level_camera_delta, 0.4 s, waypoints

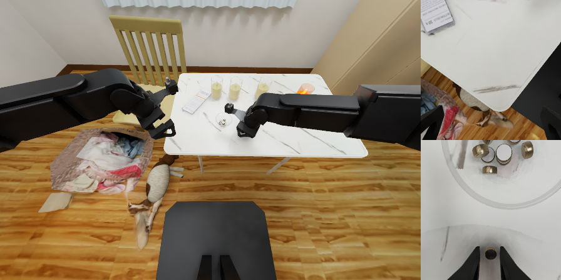R 123 455 295, -19 98 11, 49 0 87, 19. L -148 347 265, 28 94 19, 57 0 -82, 99. Base. Camera 468, 0 87 50, 100 0 0

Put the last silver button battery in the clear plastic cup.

R498501500499501500487 L500499501501500500501 B500500501
